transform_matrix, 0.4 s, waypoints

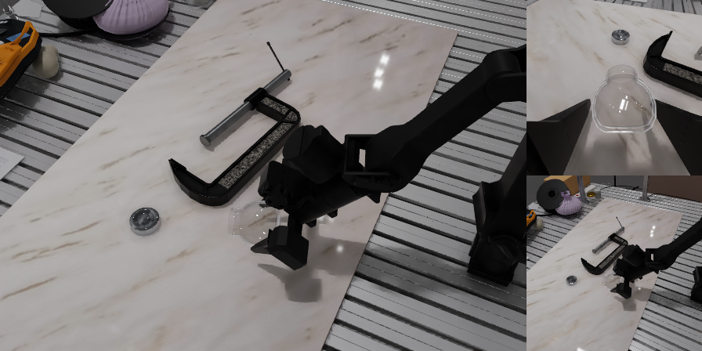R 345 116 39, 69 24 -69, 32 -95 0, 85. Camera 84 564 737, 33 -58 -74, -89 -46 -4
matrix: 0.651 0.324 0.687 0.345 0.221 -0.946 0.237 0.116 0.726 -0.003 -0.687 0.039; gripper: 0.085

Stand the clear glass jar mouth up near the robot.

matrix: 0.895 0.322 0.308 0.345 0.302 -0.947 0.113 0.115 0.328 -0.008 -0.945 0.044; gripper: 0.086
